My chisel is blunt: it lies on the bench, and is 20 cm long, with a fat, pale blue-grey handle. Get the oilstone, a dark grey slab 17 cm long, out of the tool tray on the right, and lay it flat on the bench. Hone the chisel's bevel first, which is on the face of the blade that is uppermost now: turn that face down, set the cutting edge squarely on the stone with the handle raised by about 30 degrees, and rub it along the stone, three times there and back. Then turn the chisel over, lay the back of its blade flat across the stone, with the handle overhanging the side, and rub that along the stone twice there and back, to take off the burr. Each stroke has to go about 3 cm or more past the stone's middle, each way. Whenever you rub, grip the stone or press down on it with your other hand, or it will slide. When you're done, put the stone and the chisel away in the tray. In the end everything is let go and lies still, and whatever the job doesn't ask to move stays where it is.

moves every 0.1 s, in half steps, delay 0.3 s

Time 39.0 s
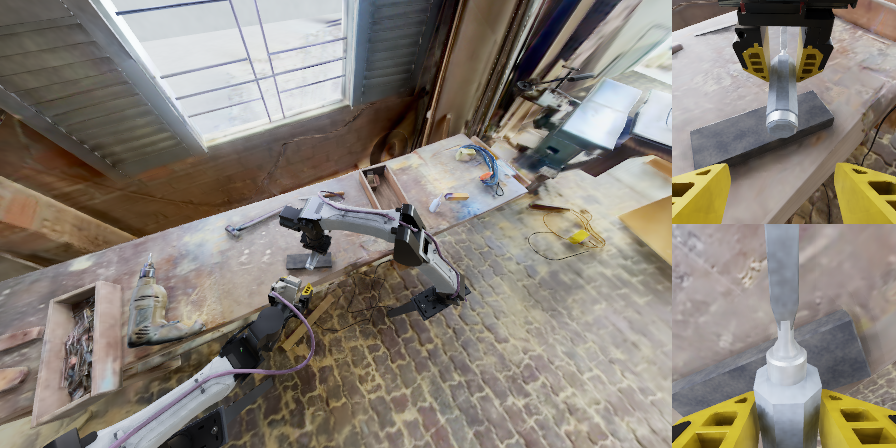C560 R486668319498600500593502464029 L474658289532541586594501465056

R506500500 L511500521505500498500
R503498503 L509502522
L507504522
L505500521
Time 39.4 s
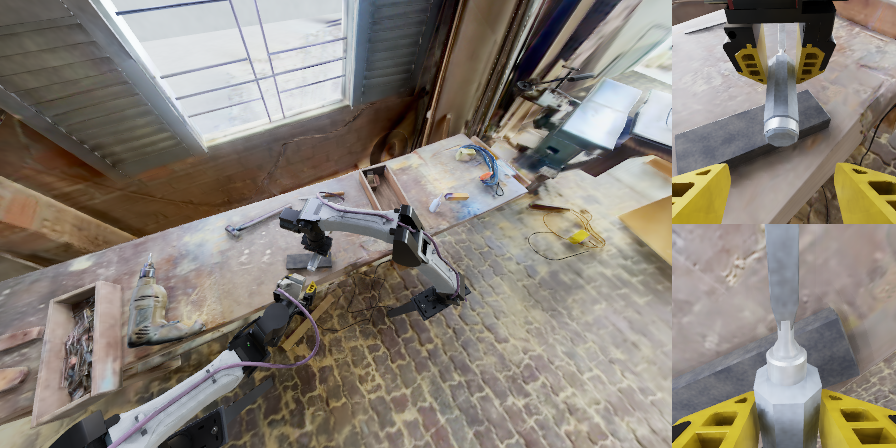C560 R487669318501600498593498464029 L476660291533541585593501464056

L504496518
L503490516505500498500
L505488515507500498500
L503488514507500498500
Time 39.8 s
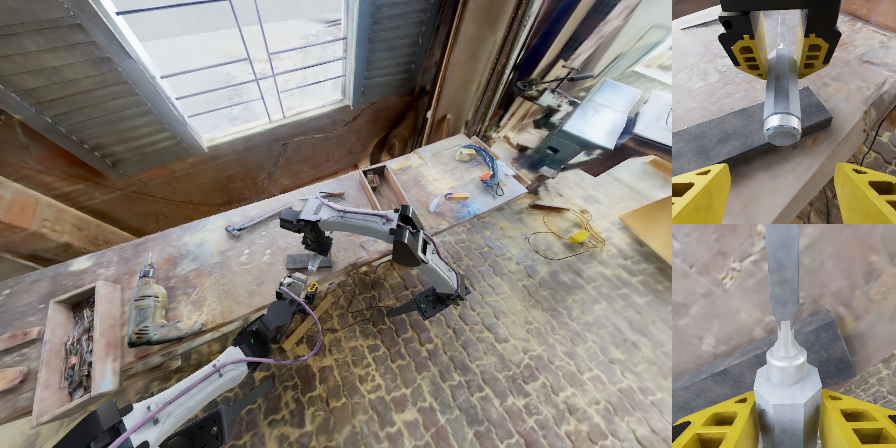C560 R488669318502600499593498464029 L477663292533542585593501464056

L503490514505500498500
L502492511
L501494509
L501498503
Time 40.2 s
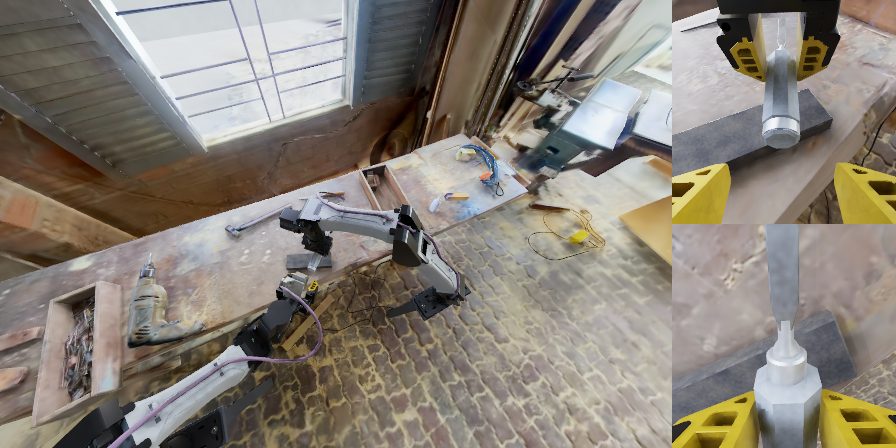C560 R488669318502600499593498464029 L477662292533541585593501464056

hold
hold
hold
L502504505
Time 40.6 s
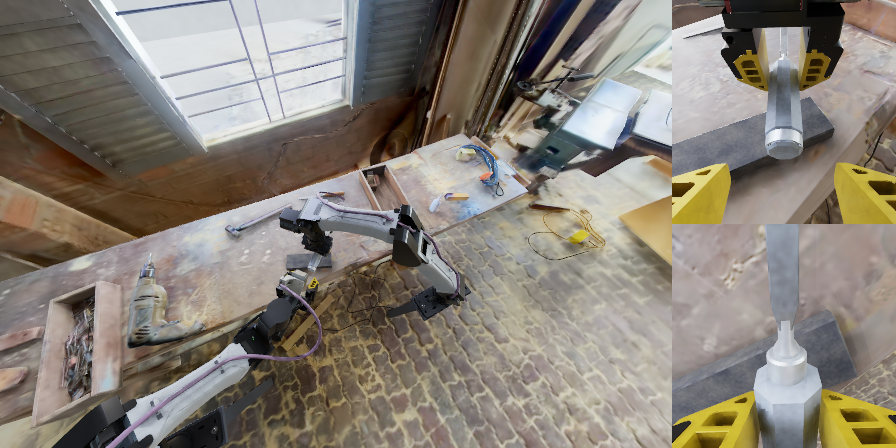C560 R488669318502600499593498464029 L477661294533539586593501464056

L504504512
L511508528
L514510537
L516514544
L516518544
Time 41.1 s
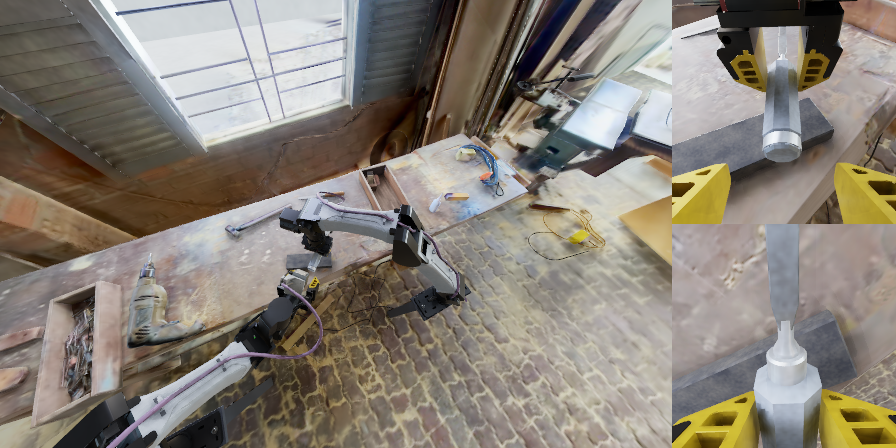C560 R488669318502600499593498464029 L478662295533539586593501464056

L514520542
L512520536
L508520524496500505500
L504520517494500504500
